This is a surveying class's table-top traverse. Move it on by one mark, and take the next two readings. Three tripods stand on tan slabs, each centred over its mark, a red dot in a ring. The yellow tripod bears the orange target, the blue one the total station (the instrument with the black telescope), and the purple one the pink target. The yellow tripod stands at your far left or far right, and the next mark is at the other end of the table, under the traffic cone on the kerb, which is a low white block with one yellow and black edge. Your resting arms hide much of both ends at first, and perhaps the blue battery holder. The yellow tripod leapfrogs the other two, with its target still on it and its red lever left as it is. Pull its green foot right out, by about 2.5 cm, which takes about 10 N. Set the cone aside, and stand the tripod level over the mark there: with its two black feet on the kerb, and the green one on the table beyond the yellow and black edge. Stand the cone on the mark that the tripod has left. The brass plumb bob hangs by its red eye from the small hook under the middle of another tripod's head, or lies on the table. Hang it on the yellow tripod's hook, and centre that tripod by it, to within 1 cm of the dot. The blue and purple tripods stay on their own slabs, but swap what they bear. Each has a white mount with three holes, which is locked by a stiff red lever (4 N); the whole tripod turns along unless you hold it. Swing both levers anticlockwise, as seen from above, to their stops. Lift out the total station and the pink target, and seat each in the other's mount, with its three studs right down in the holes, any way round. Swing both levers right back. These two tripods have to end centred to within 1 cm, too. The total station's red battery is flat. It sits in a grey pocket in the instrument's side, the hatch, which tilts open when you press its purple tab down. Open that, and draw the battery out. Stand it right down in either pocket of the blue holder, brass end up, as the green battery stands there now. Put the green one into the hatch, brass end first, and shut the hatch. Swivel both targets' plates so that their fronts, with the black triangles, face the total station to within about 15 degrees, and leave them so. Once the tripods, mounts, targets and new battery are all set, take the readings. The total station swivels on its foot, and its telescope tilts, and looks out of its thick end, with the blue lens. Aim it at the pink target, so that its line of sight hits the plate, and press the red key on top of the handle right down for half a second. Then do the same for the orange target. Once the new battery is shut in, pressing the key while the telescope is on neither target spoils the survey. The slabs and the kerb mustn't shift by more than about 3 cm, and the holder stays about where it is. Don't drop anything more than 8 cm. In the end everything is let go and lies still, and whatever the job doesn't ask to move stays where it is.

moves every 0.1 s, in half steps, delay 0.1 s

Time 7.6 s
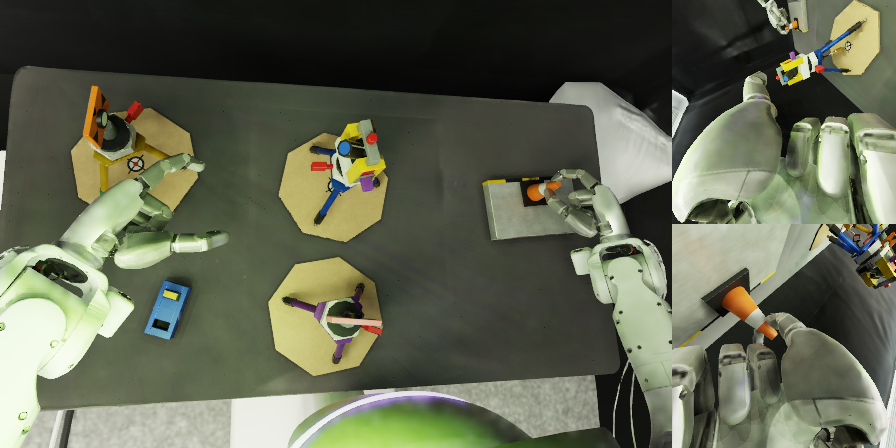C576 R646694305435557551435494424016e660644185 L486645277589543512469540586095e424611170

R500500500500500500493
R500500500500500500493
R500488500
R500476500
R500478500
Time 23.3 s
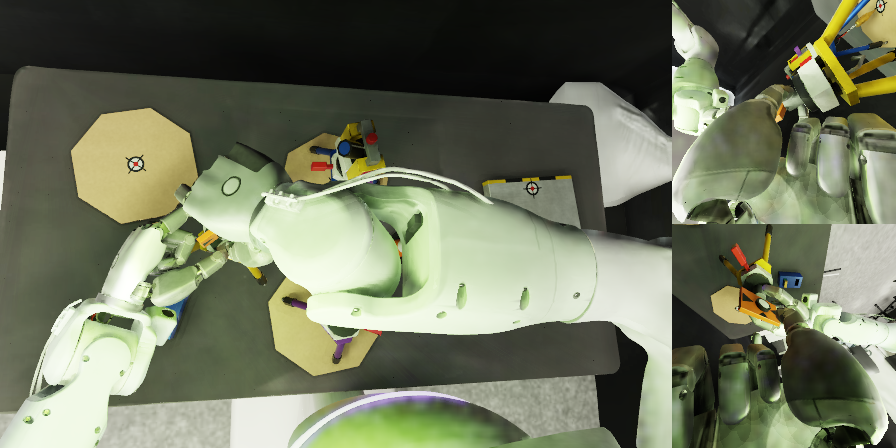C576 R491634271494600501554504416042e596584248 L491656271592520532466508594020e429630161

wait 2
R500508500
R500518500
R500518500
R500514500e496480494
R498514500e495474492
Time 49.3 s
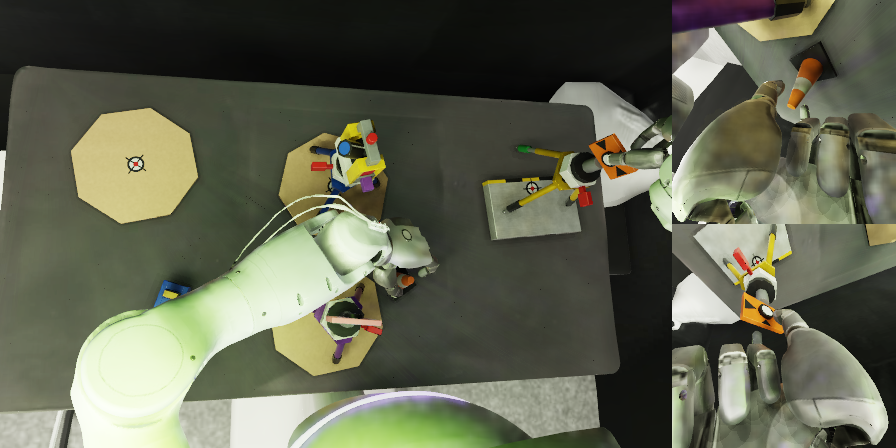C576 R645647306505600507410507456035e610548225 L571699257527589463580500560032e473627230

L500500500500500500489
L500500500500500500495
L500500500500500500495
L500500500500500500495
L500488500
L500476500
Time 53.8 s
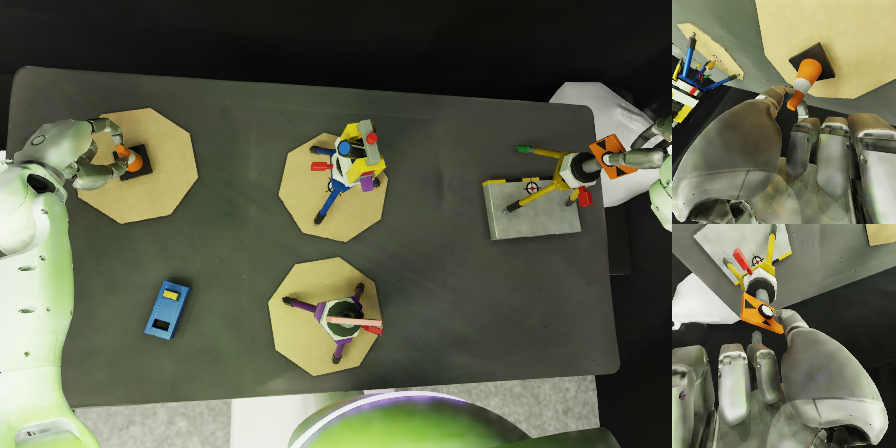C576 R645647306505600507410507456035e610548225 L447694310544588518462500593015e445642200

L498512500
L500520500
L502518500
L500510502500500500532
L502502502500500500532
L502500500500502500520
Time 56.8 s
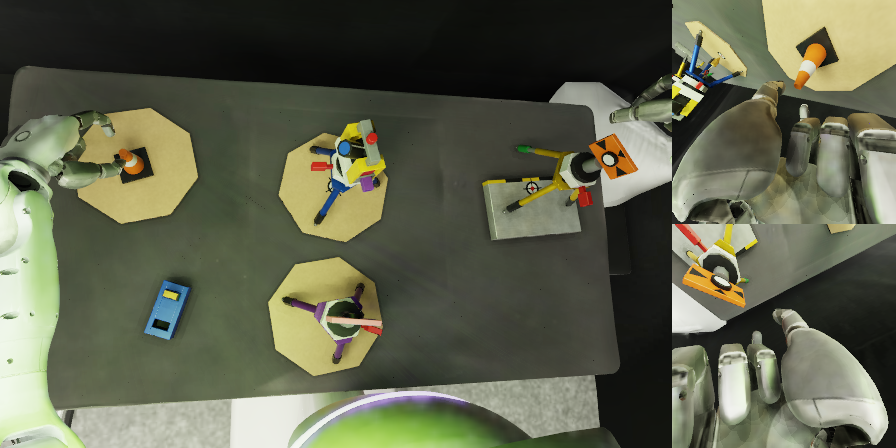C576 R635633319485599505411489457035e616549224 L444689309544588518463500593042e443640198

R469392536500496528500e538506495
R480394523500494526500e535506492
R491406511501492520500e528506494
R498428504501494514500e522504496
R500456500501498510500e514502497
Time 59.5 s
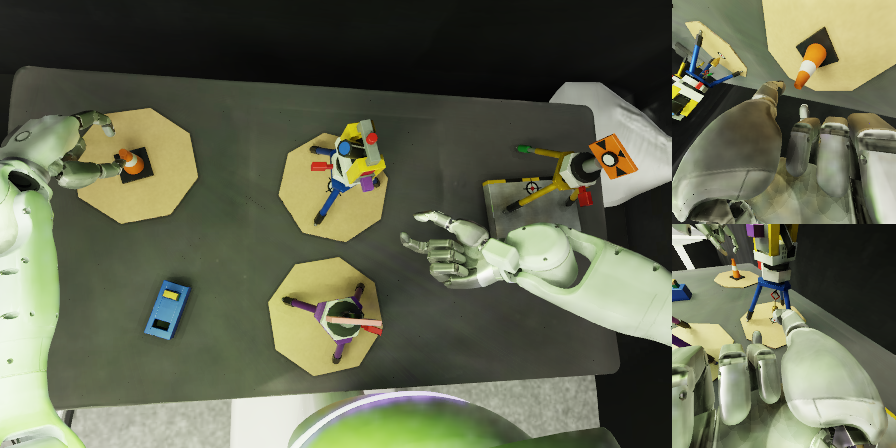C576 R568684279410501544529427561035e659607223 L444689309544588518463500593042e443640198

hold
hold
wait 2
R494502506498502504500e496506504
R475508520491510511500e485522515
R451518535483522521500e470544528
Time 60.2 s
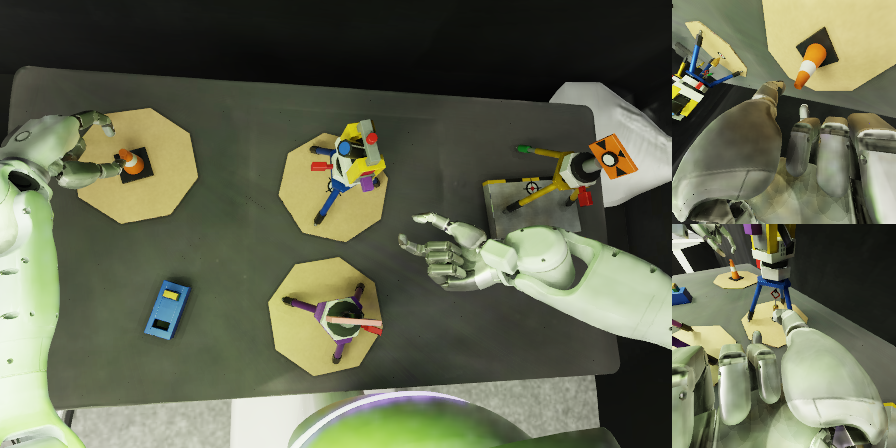C576 R567685280412500547534430563035e658610223 L444689309544588518463500593042e443640198

R433530543476530528500e458566531
R425540545470538534500e448584526
R427552541461546537500e443596514
R439562534457548537500e444598500
R454566523460544533500e449588488
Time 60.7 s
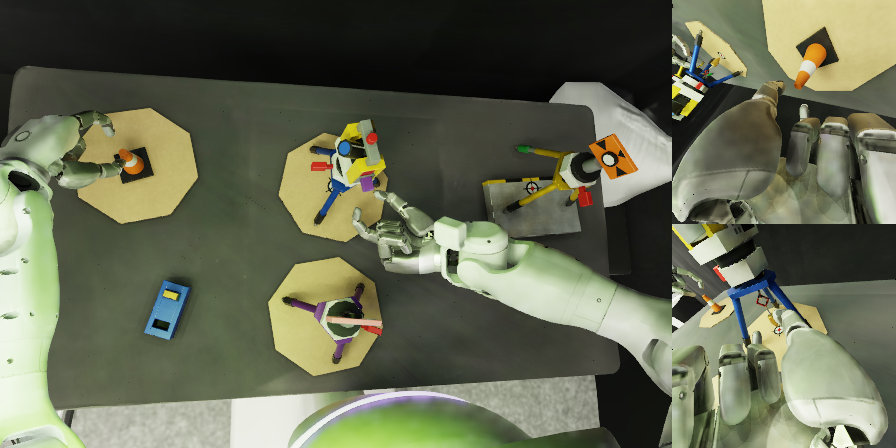C576 R550695293436495577573464558035e647629229 L444689309544588518463500593042e443640198

R471560512466536526500e459570483
R484540503479522515500e475542486
R494516500492508503500e490514495
hold
hold
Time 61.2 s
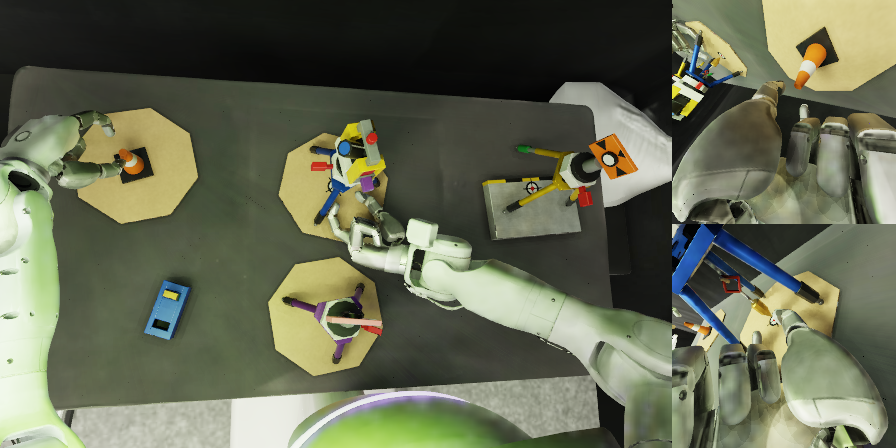C576 R544705295456504590589488545035e638642226 L444689309544588518463500593042e443640198

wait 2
R495500510
R491498519
R486496523
R486498523
R484498523500500500496
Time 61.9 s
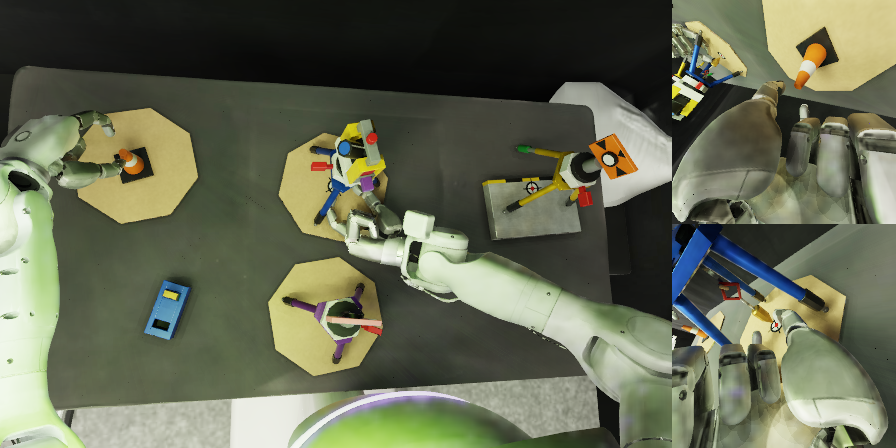C576 R543705299456504590589488544035e636643228 L444689309544588518463500593042e443640198

R486498523
R486498521
R486498521
R491500513500498500490
R498504504500498500490
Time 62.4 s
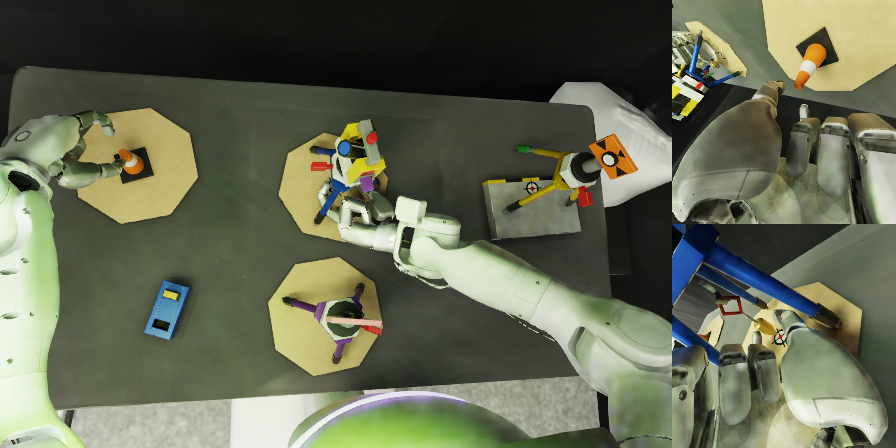C576 R539705305456504589589488545030e631643230 L444689309544588518463500593042e443640198

R500504500500500500482
R498502498500500500486
hold
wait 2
R500494498500500500504
R502486496
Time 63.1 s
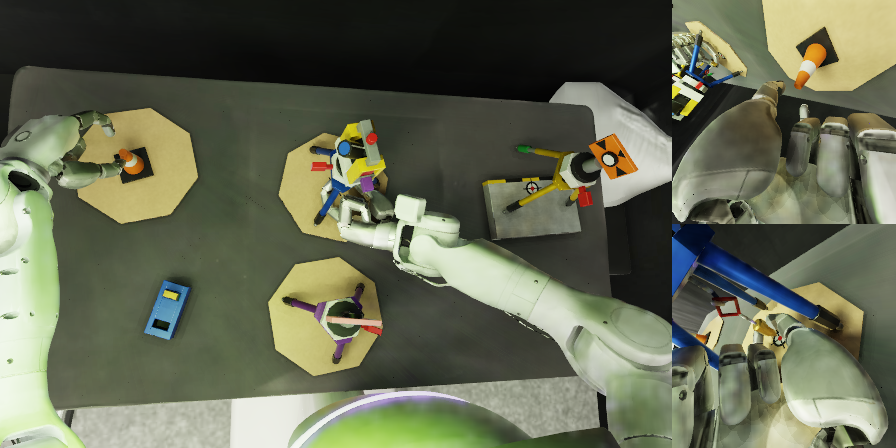C576 R539705305455504589588488545014e631643231 L444689309544588518463500593042e443640198

R509486493
R511488489
R511494489
R511498489
R511500489
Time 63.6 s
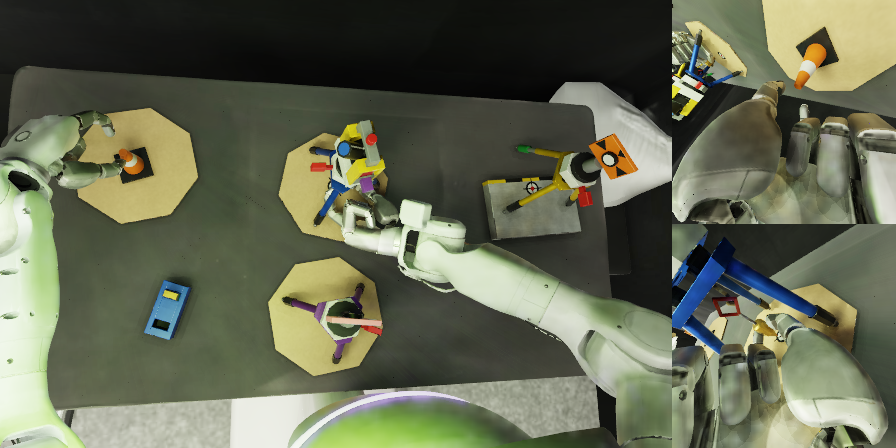C576 R541702302455504589588488545014e635642229 L444689309544588518463500593042e443640198

R511500491
R509500493
R506502494
R506502494
R506500494
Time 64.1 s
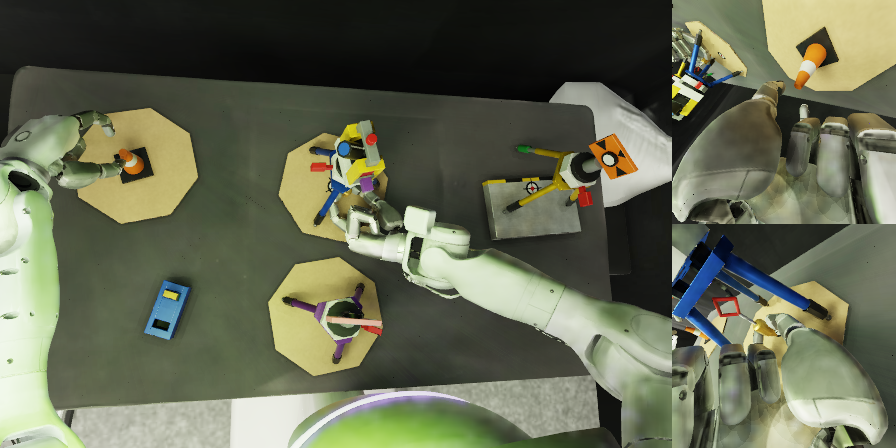C576 R542703300455504589588488545014e637642228 L444689309544588518463500593042e443640198

R506500494
R506500494
R504500496
R504500498
R506502496
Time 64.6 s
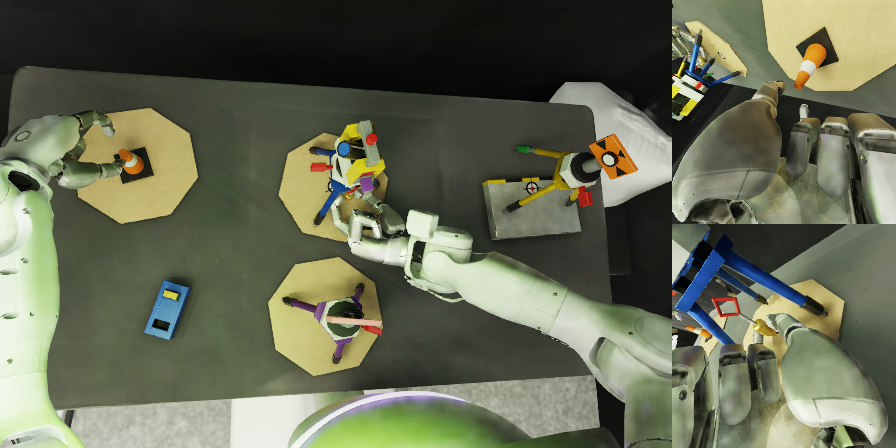C576 R543703298455504589588488545014e638641227 L444689309544588518463500593042e443640198

R506502494
R504500494
R504500496
R506500496
R506500496
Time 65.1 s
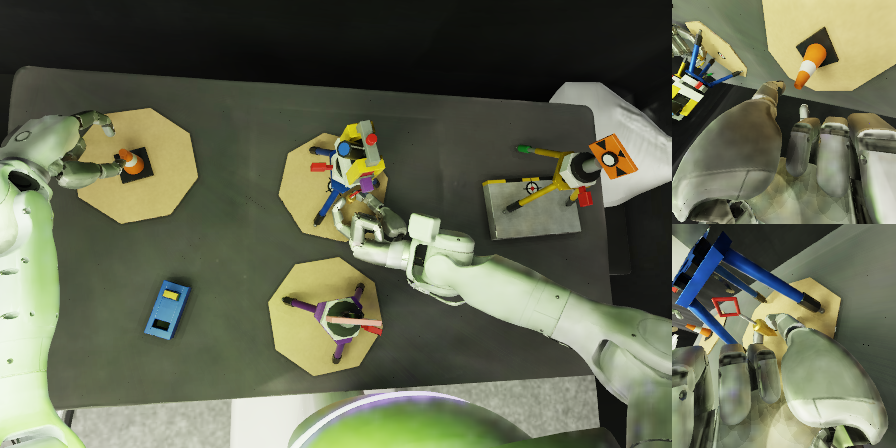C576 R544703297455504589588488545014e639641227 L444689309544588518463500593042e443640198

R506500496
R504500496
hold
hold
hold
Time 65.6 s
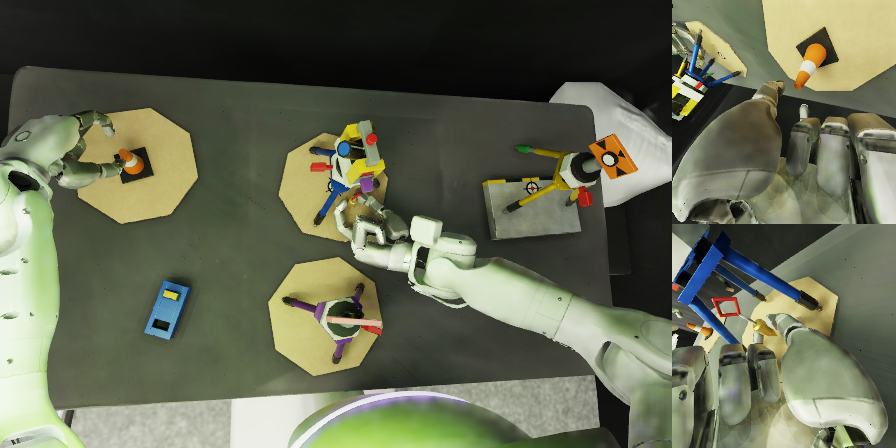C576 R545703296455504589588488545014e640641226 L444689309544588518463500593042e443640198

hold
Re500502498
R500500498498500504500e502506494
R501498492495502508500e505512486
R503498488493504510500e508518476
R505498484493506512500e510524467
R513498485493508512500e513528461
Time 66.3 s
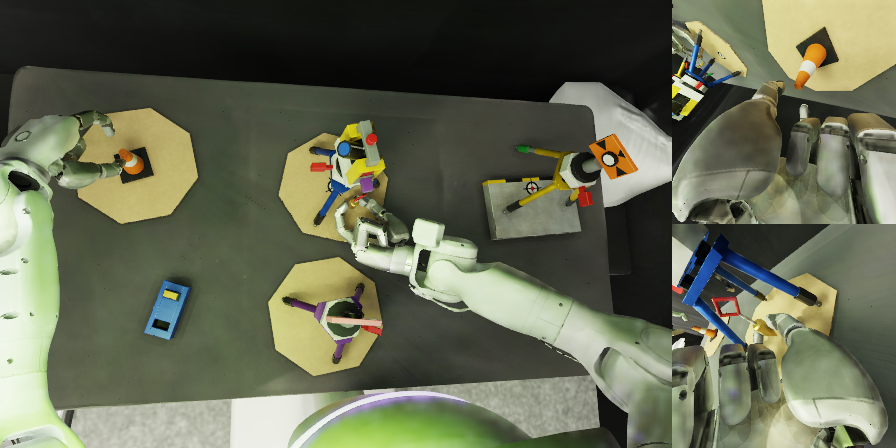C576 R546702294457505590590494543014e642644222 L444689309544588518463500593042e443640198

R521498485493508514500e515528453
R531498488493510514500e516528447
R543498489493512514500e518526439
R557500490493514512500e521522433
R569500491493514508500e523518429
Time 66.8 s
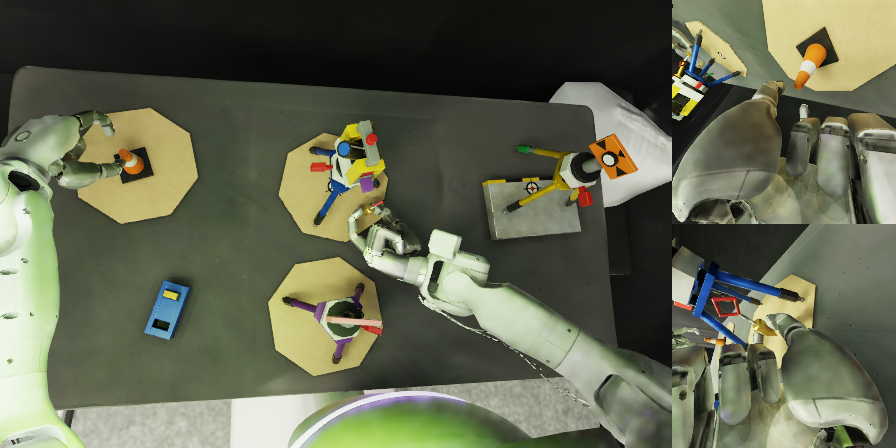C576 R554701291466505594594508534014e646651208 L444689309544588518463500593042e443640198

R579502489496516506500e523512427
R591504488498516504500e523506425
R601502487498516500500e525498424
R609502484498516496500e525490424
R612500480499514492500e525484426
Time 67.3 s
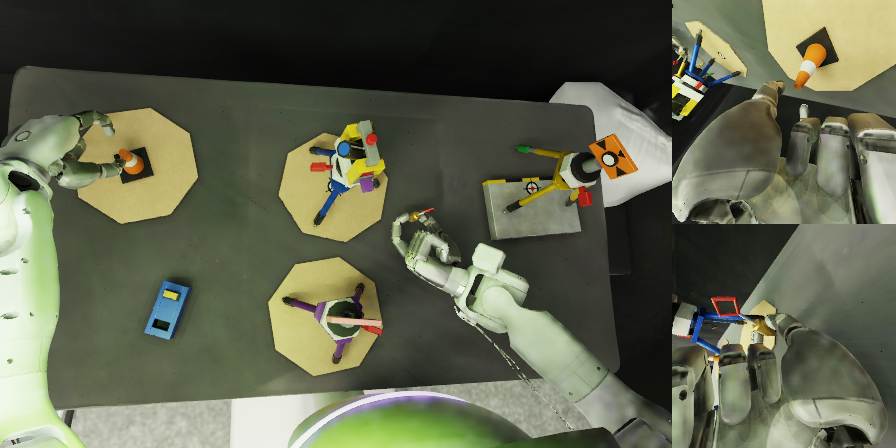C576 R578701288480507598597511519014e652652189 L444689309544588518463500593042e443640198

R612498476499512488500e523478429
R612496474499512486500e523474433
R608492473499510484500e522470439
R602488473501506482500e520466445
R594486472501504482500e517464453
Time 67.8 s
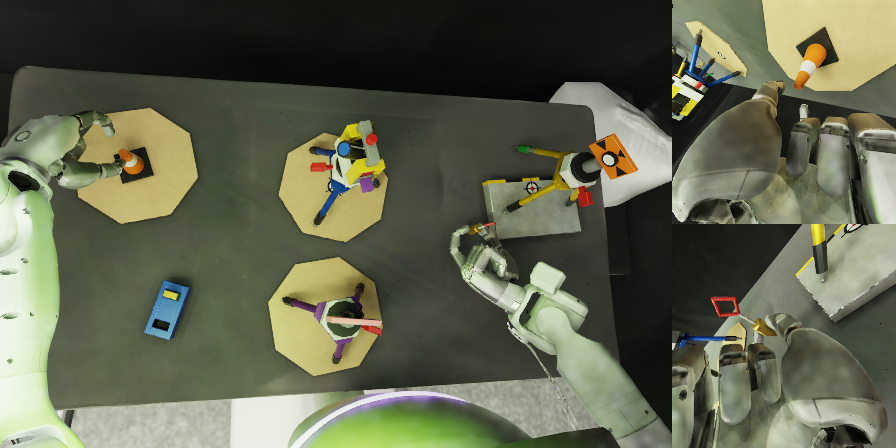C576 R607699282492508599600498509014e658646171 L444689309544588518463500593042e443640198

R582484474499504482500e517464459
R572482477499502484500e514466465
R562482480499500484500e512468471
R549484481499500486500e510472477
R539488485499500488500e507476482
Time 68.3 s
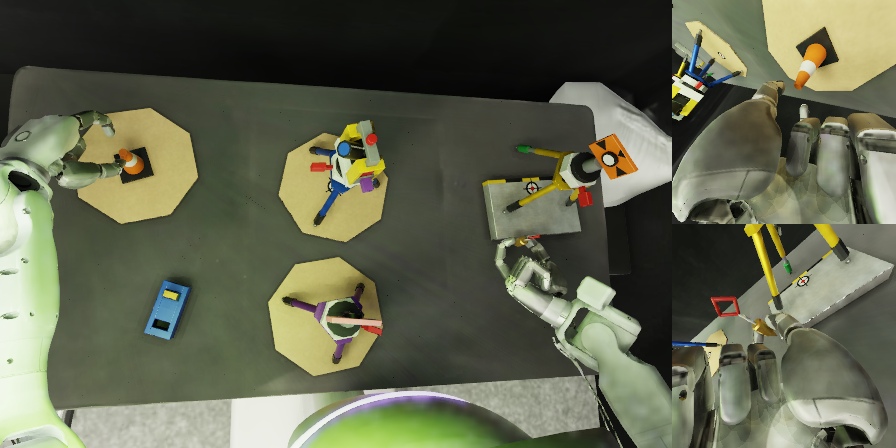C576 R627694277495509599598483506014e662638162 L444689309544588518463500593042e443640198

R527490490499500492500e505482488
R517494493e503490492
R508498497e502496496
hold
hold
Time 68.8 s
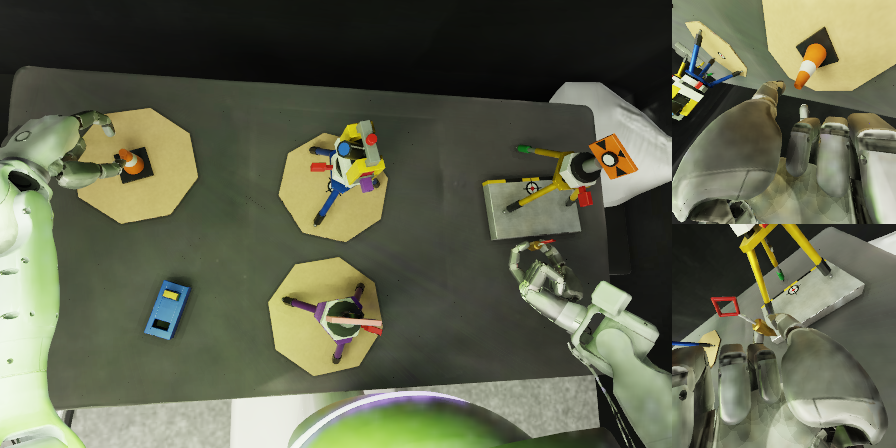C576 R632692275496510599597478506014e663635160 L444689309544588518463500593042e443640198

hold
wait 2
R508502507e500504504
R523508522504502500500e495518514
R537512541508506503500e488534525
R546516555508508507500e483544537
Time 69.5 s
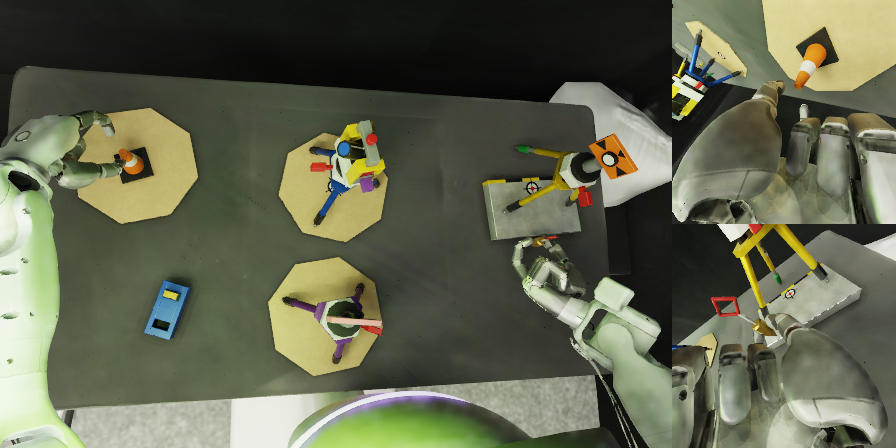C576 R636694278497508600598479504014e662637162 L444689309544588518463500593042e443640198

R548518563507506509500e481546549
R542516563507504509500e480544553
R532512558505504508500e480536553
R521508548503504508500e485526545
R510504529502502506500e490514527
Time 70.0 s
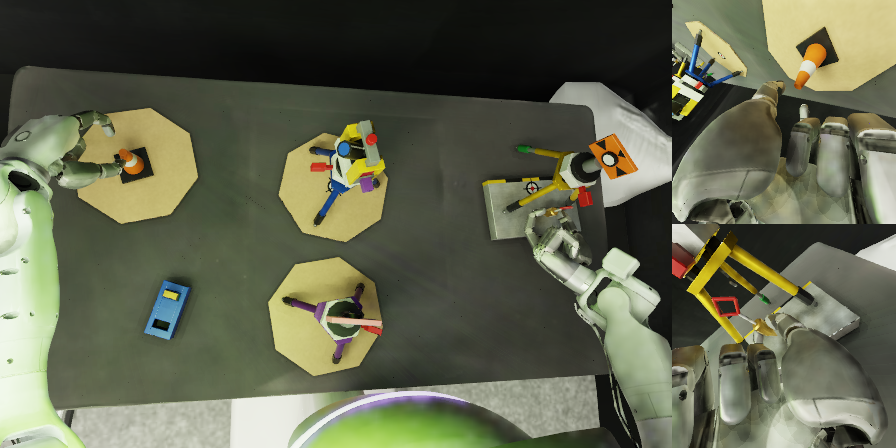C576 R647698294502503600599486498014e658647174 L444689309544588518463500593042e443640198

R503502510e495506512
R500500502
hold
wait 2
R497498510
R497496520
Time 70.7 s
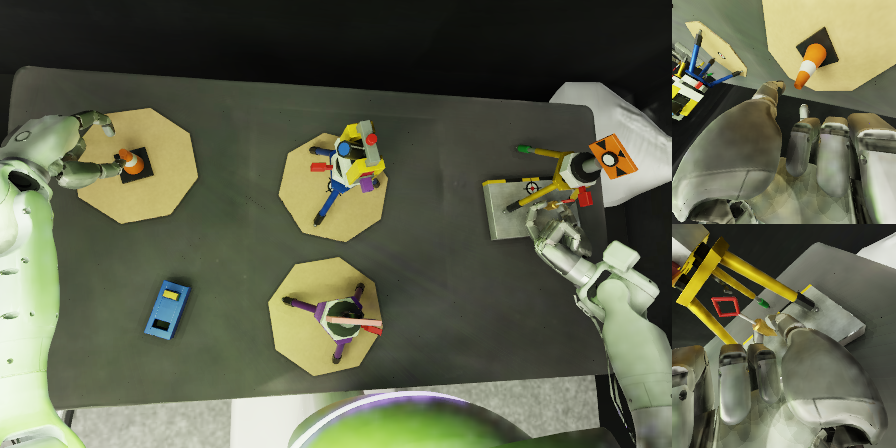C576 R647698297502502600599488498014e656649177 L444689309544588518463500593042e443640198

R497498518
R497498516500498500500
R497498518
R497496518
R497498512
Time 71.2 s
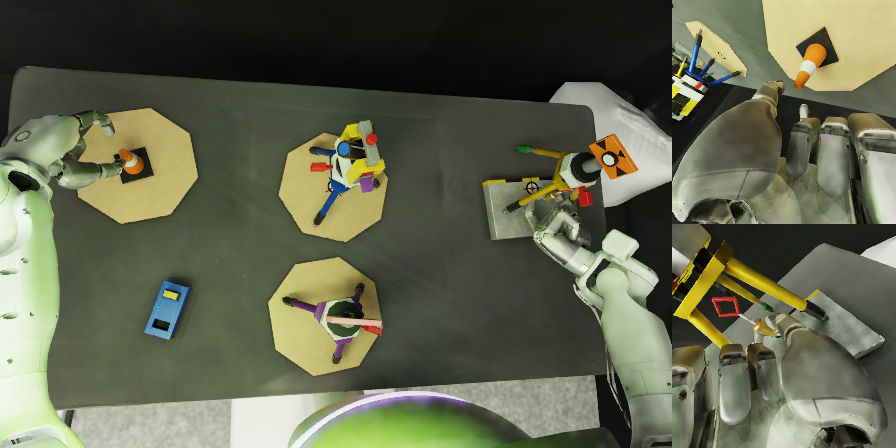C576 R646697302502502600599488499014e656650182 L444689309544588518463500593042e443640198

R499500510e507492513
R499502512e507492515
R501498512
R499498510
R499500508
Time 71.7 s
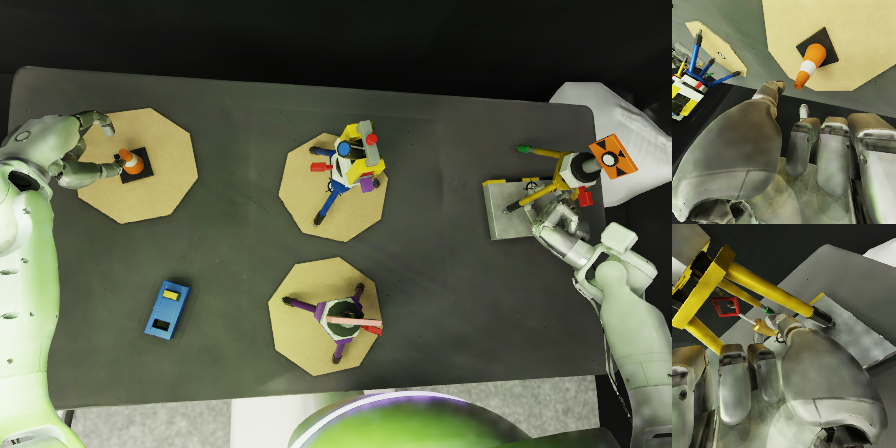C576 R646697305502502600599488499014e656649185 L444689309544588518463500593042e443640198

R499502508
R498502504
R498502504
R500502506
R500502506
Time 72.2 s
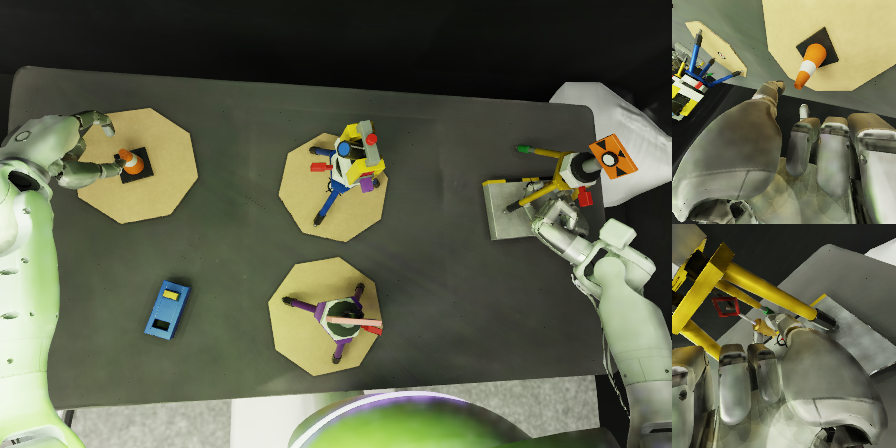C576 R646698306502502600599488499014e655650186 L444689309544588518463500593042e443640198

R498504504e505494510
R498504506e505492510
R502502506
R502500504
R500502504
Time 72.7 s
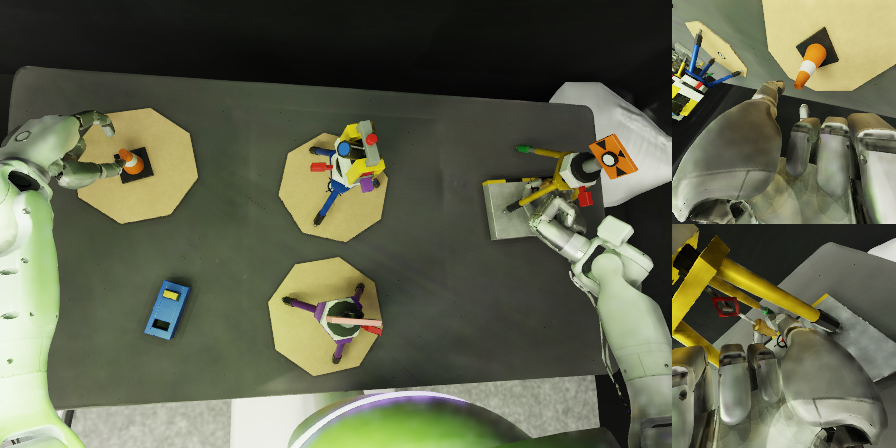C576 R646699308502502600599488499014e656649188 L444689309544588518463500593042e443640198

R500506502
R500506502
R500504502
hold
hold
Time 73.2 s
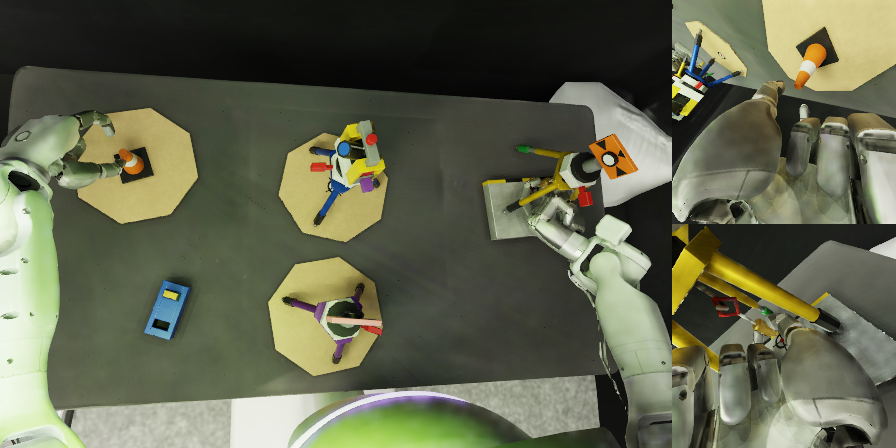C576 R646700308501502600599488499014e655650189 L444689309544588518463500593042e443640198

hold
hold
R500498500500498500519
R498494500500498500519
R500496500500500498510
hold
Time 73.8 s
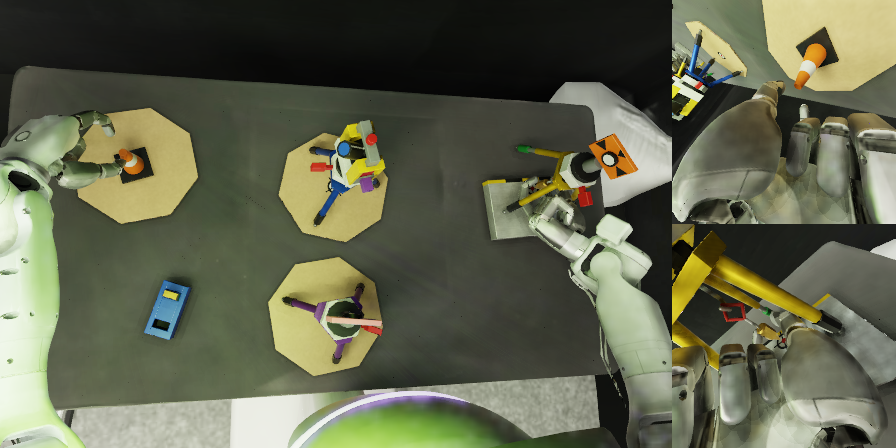C576 R645699308501502600599487499027e655649189 L444689309544588518463500593042e443640198

R501500490
R499500480
R501500482
R501500484
R501500482
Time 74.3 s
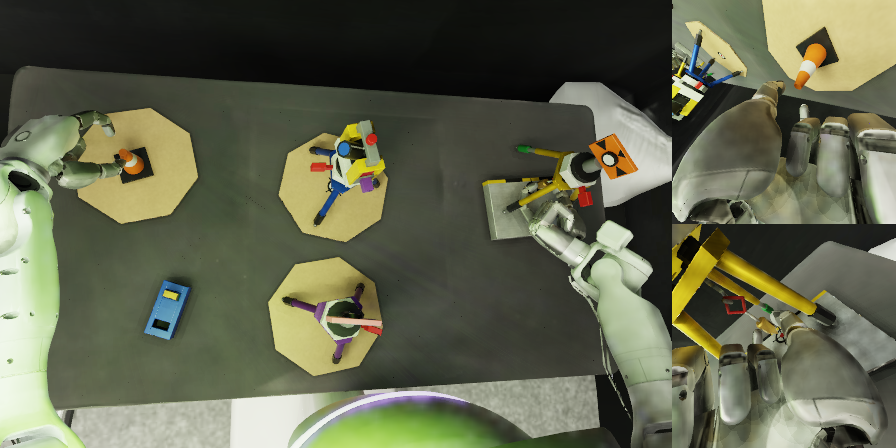C576 R645699305501502600599487499028e656649186 L444689309544588518463500593042e443640198

R501500484
R501500488
R501500488
R501500488
R501500488
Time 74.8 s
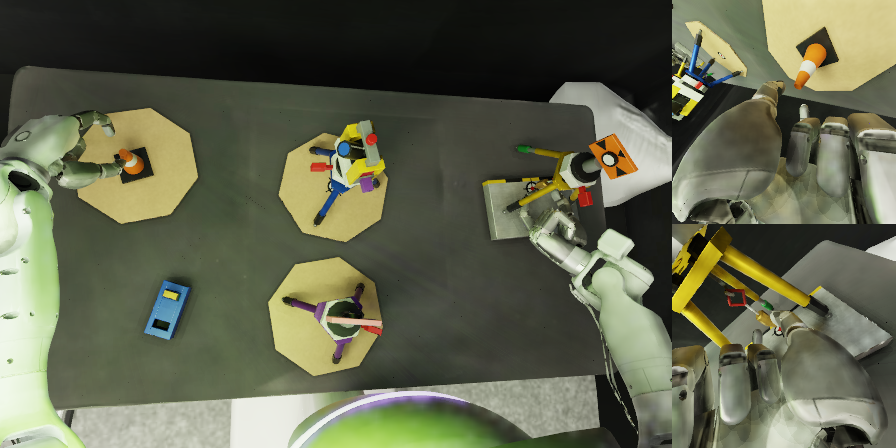C576 R645699301501502600599487499028e658648182 L444689309544588518463500593042e443640198

R501500490
R501502492
R501500492
R500500494
R502500494
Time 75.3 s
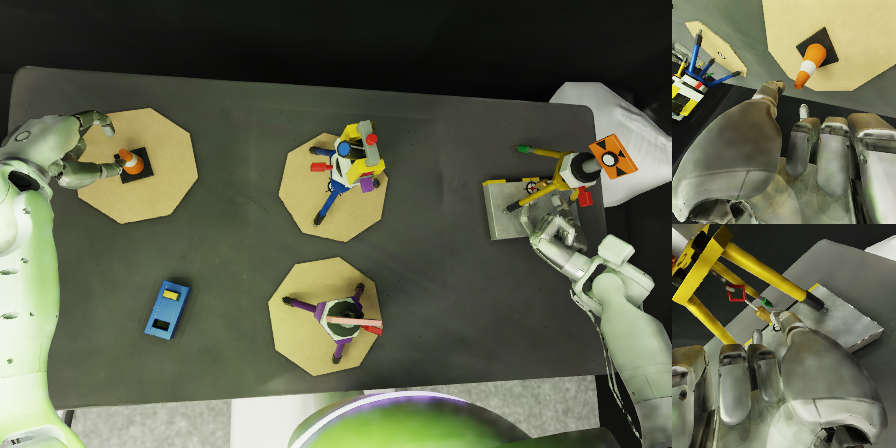C576 R645699299501502600599487499028e658647180 L444689309544588518463500593042e443640198

R500500494
R500498494
R500498494
R500500494
R501500492
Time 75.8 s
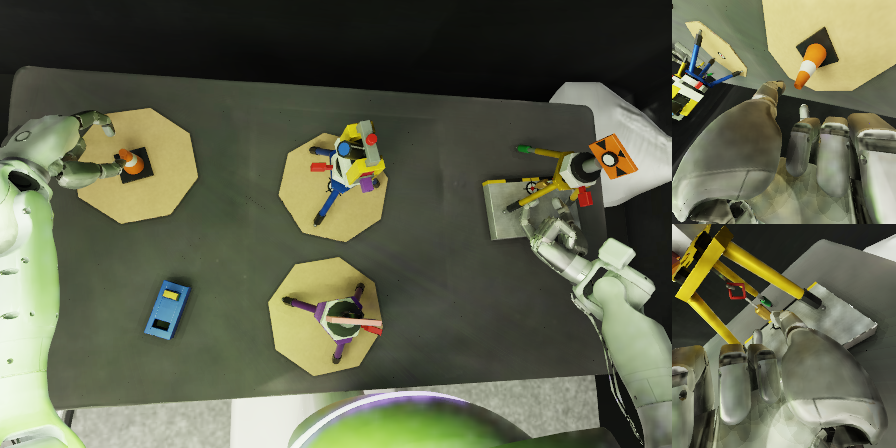C576 R645699297501502600599487499028e659646179 L444689309544588518463500593042e443640198

R501500492
R500500494
R500500494
hold
hold
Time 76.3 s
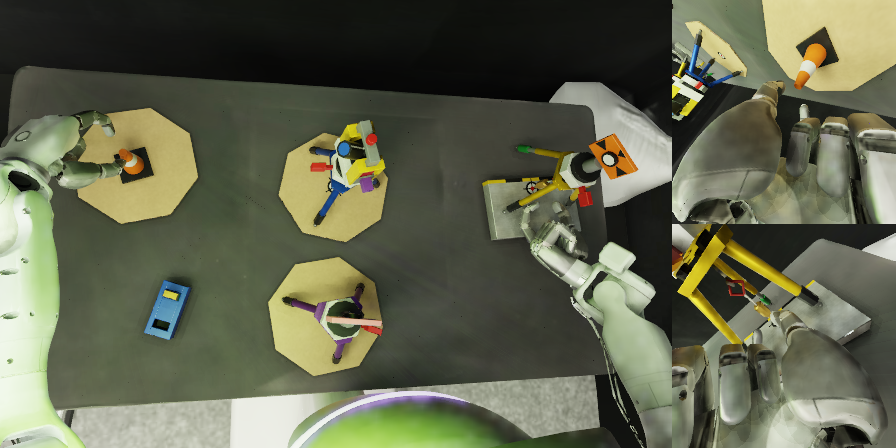C576 R645699295501502600599487499028e660645177 L444689309544588518463500593042e443640198

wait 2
R496492494504496494500e504492494
R486470477516486477500e519472479
R465448457527474462500e532450468
R438440444533464458500e534438468
R422446442530462466500e530440478
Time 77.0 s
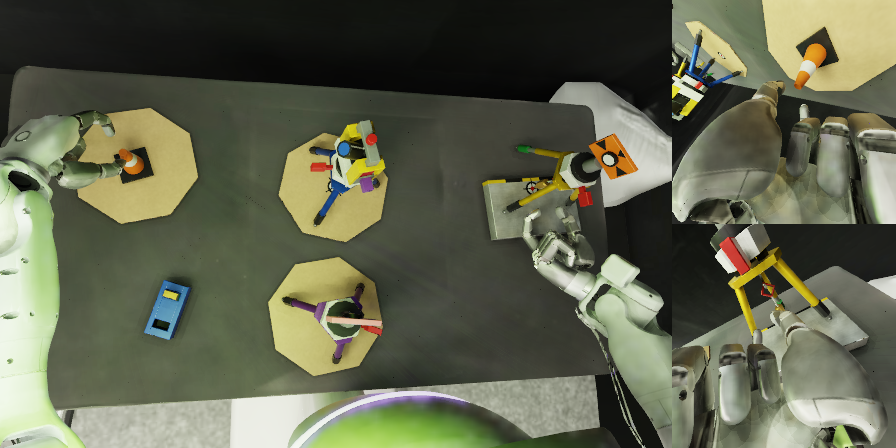C576 R639691289485488598594466510028e664639173 L444689309544588518463500593042e443640198

R439466458519472479500e519460489
R475488482507488492500e506484496
R496498496
hold
hold
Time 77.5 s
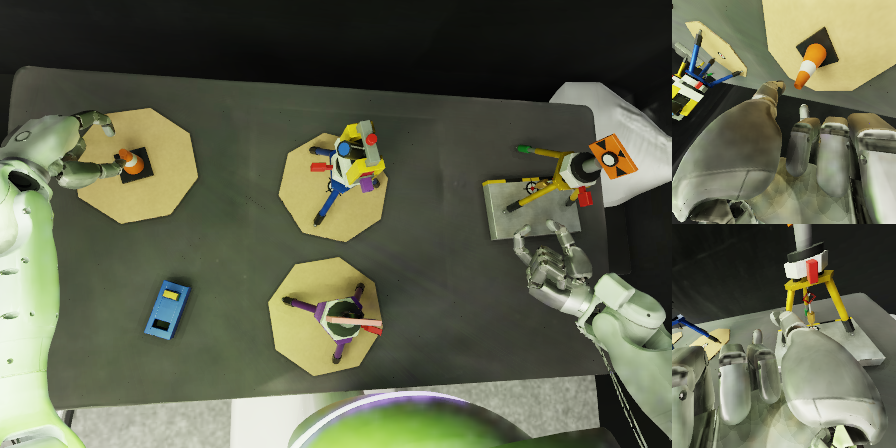C576 R630684282468479592586453519028e667631171 L444689309544588518463500593042e443640198

hold
R500502502e498504500
R498504504502500496500e498506502
R494504506507498490500e498506504
R489504511509496487500e495510508
R485506515509496485500e495514510
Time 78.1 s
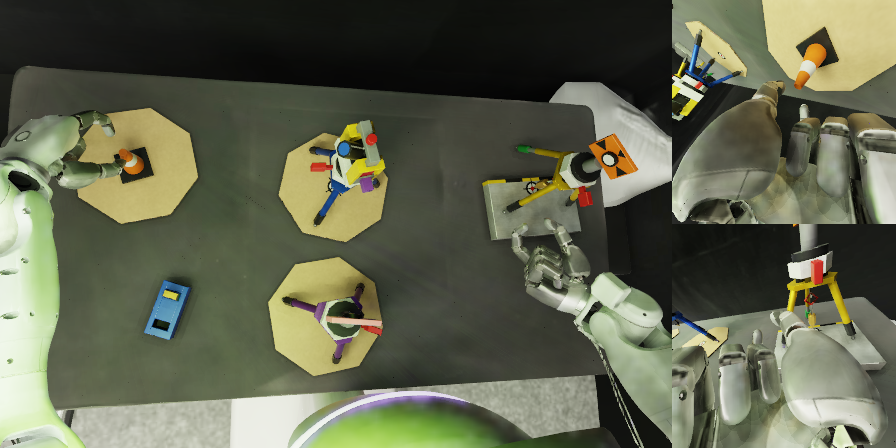C576 R629685283465478591583448519028e667632171 L444689309544588518463500593042e443640198

R483504517513494481500e493516512
R481502521516492477500e493518516
R474502526518492475500e491520519
R470498530522492473500e490522523
R466494534526490470500e488522525
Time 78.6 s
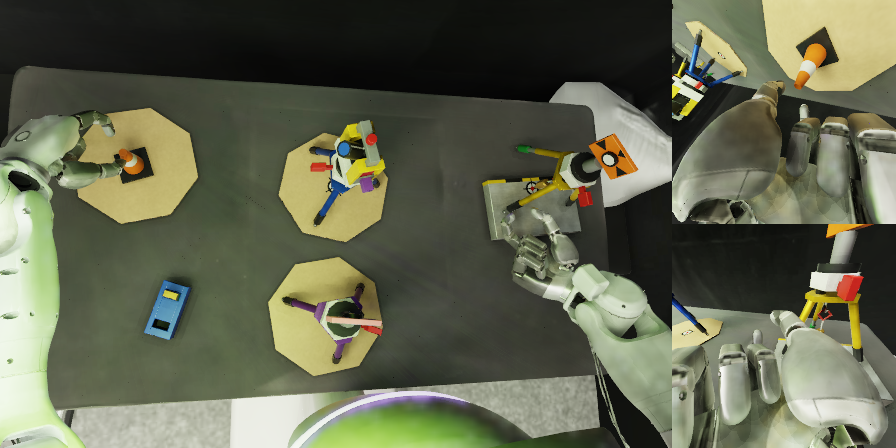C576 R622686289453473584567427515028e665637177 L444689309544588518463500593042e443640198

R461490537528488468500e488522529
R457484539532488468500e488520533
R451478541534488466500e485520537
R445472542536486466500e485518539
R441466542541484465500e483516543
